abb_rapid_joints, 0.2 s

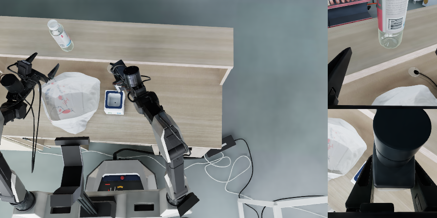R joints 29 99 -88 8 0 -11, 462 -116 356, 69 46 -55, 55 -83 -1, 36. L joints -10 104 -63 -47 -18 5, 531 198 349, 87 -48 -13, -49 -87 0, 105. Camera -12 -284 1489, 27 -1 -96, -3 -100 0
T_ROB_R: MoveAbsJ [28.6,99.4,-88.1,7.7,0.0,-10.7], vmax, fine, tool0;
T_ROB_R: g_MoveTo 36.3;
T_ROB_L: MoveAbsJ [-10.2,104.4,-63.5,-47.4,-18.2,5.3], vmax, fine, tool0;
T_ROB_L: g_MoveTo 104.8;

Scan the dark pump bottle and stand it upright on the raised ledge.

T_ROB_R: MoveAbsJ [22.1,102.5,-101.7,15.5,-1.0,-8.6], vmax, fine, tool0;
T_ROB_R: g_MoveTo 0.0;
T_ROB_L: g_MoveTo 106.0;
